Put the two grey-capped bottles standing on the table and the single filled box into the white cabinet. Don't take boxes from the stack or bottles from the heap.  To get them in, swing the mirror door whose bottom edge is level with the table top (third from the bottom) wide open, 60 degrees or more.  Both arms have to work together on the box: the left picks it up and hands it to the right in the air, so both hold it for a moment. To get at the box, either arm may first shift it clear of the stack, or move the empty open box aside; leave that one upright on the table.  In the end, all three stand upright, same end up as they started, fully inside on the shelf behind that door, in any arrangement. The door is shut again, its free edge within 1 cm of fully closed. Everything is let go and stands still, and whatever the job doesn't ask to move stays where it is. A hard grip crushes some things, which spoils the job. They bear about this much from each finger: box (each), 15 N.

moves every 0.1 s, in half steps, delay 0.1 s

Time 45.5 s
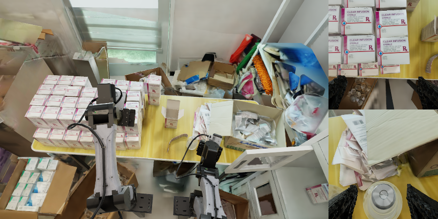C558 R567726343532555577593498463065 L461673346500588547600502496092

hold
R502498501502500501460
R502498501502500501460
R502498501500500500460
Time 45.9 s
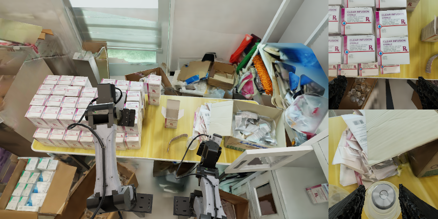C558 R567726343531555577593499463039 L461673346500588547600502496092

R500500500500500500469
R500498500501500498469
R500500500501500498469
R501478498
R501458498502502501490
R514446478505510503490
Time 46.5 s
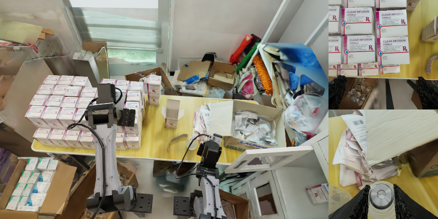C558 R567726343531555577593499463032 L461673346500588547600502496092

R526434462512516504490
R537446441512526506490
R538468427511530510490
R529488418504530513490
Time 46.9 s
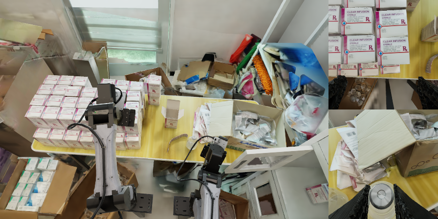C558 R572718337538550578590501456032 L461673346500588547600502496092

R521502412499530515490
R508512405488526519490
R499516401481524519490
R499510398477526519490
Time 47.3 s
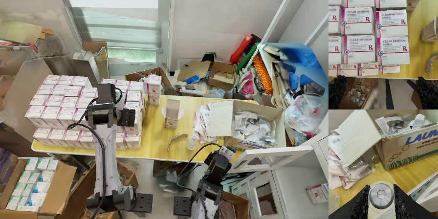C558 R576715324548549573582506443032 L461673346500588547600502496092

R496496399478526516490
R507490400480532512490
R516492400481538511490
R533492405483544507490
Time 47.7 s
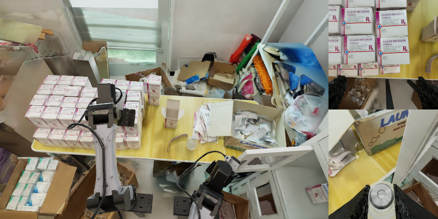C558 R578715310554559560572504431032 L461673346500588547600502496092

R544488415485546503490
R554482431486542497490
R560478450485534494490
R569476466486526493490
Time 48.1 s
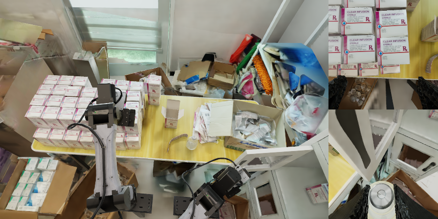C558 R586715296566565537550499413032 L461673346500588547600502496092

R584464476489524487490
R595452486490518479490
R602444494490514475490
R607444494488510471490
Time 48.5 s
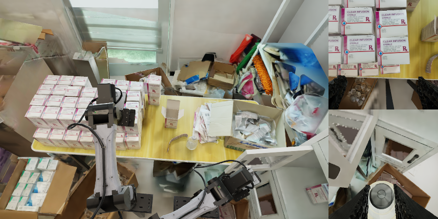C558 R596718291567571520538491408032 L461673346500588547600502496092

R611442490486510470490
R613442486484510469490
R616440485481510468490
R616438485482508466490
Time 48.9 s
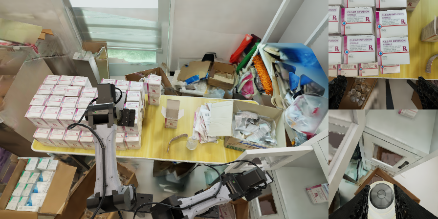C558 R610719289570571511534481408032 L461673346500588547600502496092

R616440484479508467490
R616438484482508466490
R619438487482508466490
R619442487486508466490
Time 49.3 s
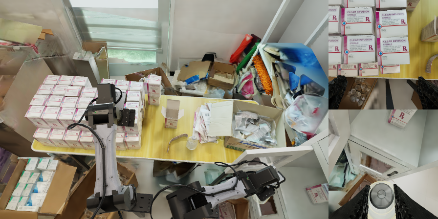C558 R624719287573568503532470410032 L461673346500588547600502496092

R617444486486506466490
R616446485491506466490
R617446486493506465490
R617448486499508468490
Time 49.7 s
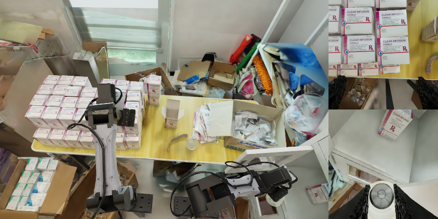C558 R639720286578563498529462412032 L461673346500588547600502496092

R617452486505508469490
R614458484513510471490
R609466484520510474490
R604474482532512478490
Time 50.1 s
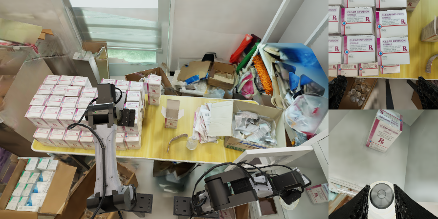C558 R653721282582558495522460411032 L461673346500588547600502496092

R602482481540514483490
R593490476548518484490
R581496479551518488490
R560490488541514490490
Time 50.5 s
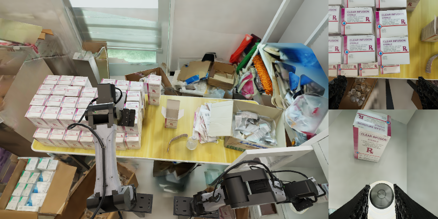C558 R666725277582557496513474404032 L461673346500588547600502496092

R547492495537510490490
R543492500532508490490
R540496496530508491490
R536490496522508491490
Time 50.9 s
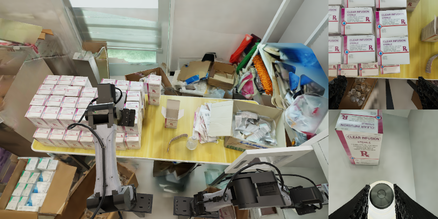C558 R670730275581558500508489401032 L461673346500588547600502496092

R532486499516506490490
R530484502513504489490
R527490500512504490490
R525492499511504492490
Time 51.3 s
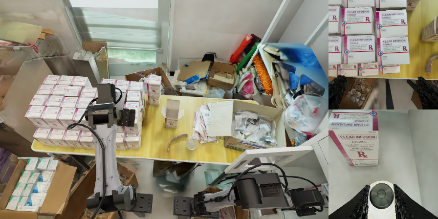C558 R672732274581558501505495400032 L461673346500588547600502496092

R521498499508504493490
R518504500507504495490
R516506499507502495490
R513506500506502496490
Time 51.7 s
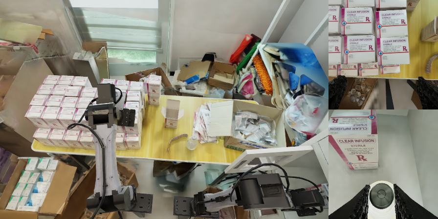C558 R673732274583556502504497400032 L461673346500588547600502496092

R509506500
R507506499
R506506501
R507506499
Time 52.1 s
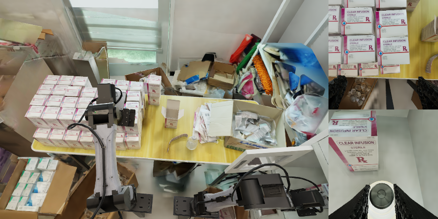C558 R674732274584555502504497400032 L461673346500588547600502496092

R504506500
R504506500
R502506501
R500506500
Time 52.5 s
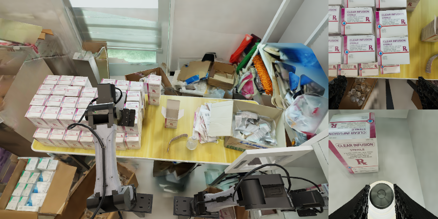C558 R675732274584554502503499400032 L461673346500588547600502496092

R497506501
R497506501
R497506501
R497506501
R497506501
R497506501
R497506501
R497506501
R496506500
R496504500
R497504501
R497506501
R497504501
R496504500
R496506500
R496504500
R496504500499500502523
R497504501499500502523
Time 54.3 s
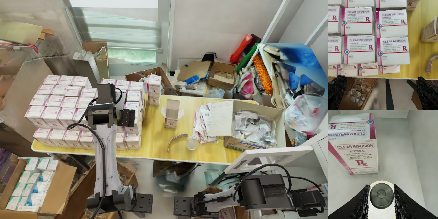C558 R675732274584554502503499400032 L461673346500588547600502496092

R497504501499500502520
R502494501
R506486501499500493500
R506484501499500493500
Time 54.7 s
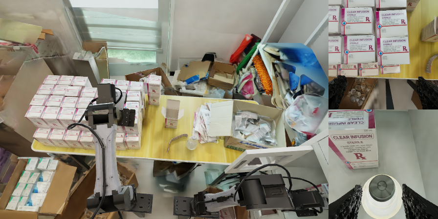C558 R674734274582557502503499400053 L461673346500588547600502496092

R506484501499500493500
R487470500499500493500
R470456498499500493500
R446442504498500495500
R436422510496500494500
R426428521495500497500
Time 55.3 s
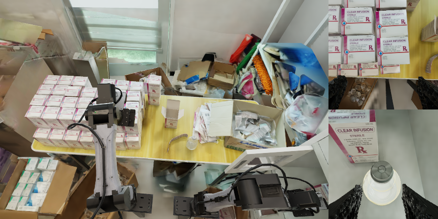C558 R669732274582557502503499400053 L461673346500588547600502496092

R418450528492498503500
R409476532488498510500
R406488526486500513500
R403490518486500513500
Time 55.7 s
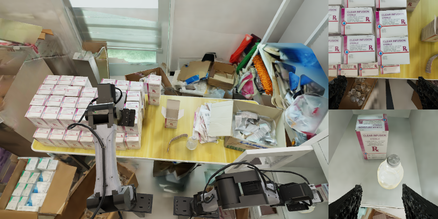C558 R657723280583556504506497400053 L461673346500588547600502496092

R401490512486500513500
R401494505488498514500
R399498504490496515500
R396500501492494516511
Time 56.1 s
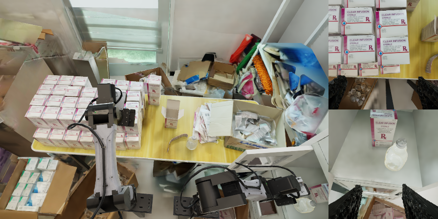C558 R644720283580559504510494401053 L461673346500588547600502496092

R396502501492492516511
R394504501494490517506
R393508503495486518500
R391510507495484518500
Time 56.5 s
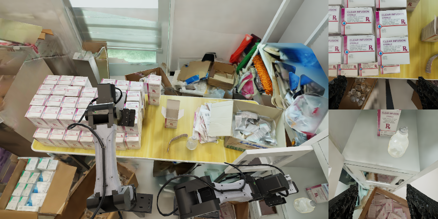C558 R630717284578562507514493401064 L461673346500588547600502496092

R391512511495480518500
R389512515496476516500
R389516515496476516500
R387518518494474515500
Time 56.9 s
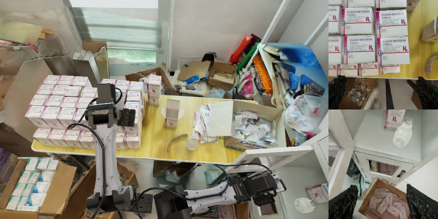C558 R616714285577563512521493403064 L461673346500588547600502496092

R388522521494472515500
R389526524495468513500
R391528525496468512500
R395530534498464512500
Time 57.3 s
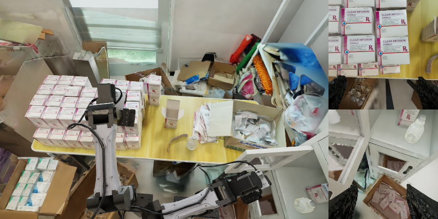C558 R602711289575562523534493406064 L461673346500588547600502496092

R399528538503462513500
R406528542506462514500
R412524545510462512500
R417522552511460514500
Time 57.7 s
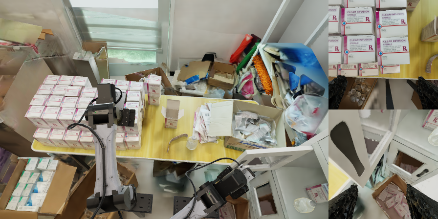C558 R588712298567561542555496417064 L461673346500588547600502496092

R423520553511460513500
R432518553511464513500
R436516555511464510500
R442512556510468507500
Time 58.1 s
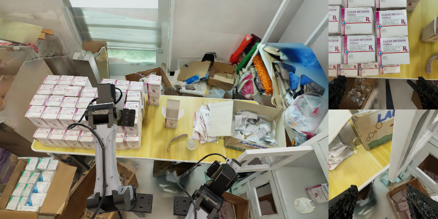C558 R575714309548562562577504436064 L461673346500588547600502496092

R450504558510472503500
R456500563512474499500
R459498567511476497500
R460496569514480494500
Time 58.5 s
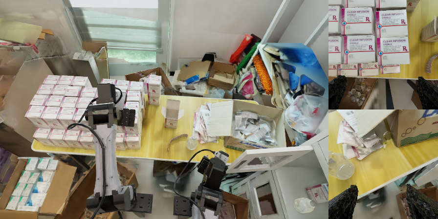C558 R563716318530562572590508456064 L461673346500588547600502496092

R456490572516480490500
R457488570520482488500
R463484567523488487500
R480480553521496490500
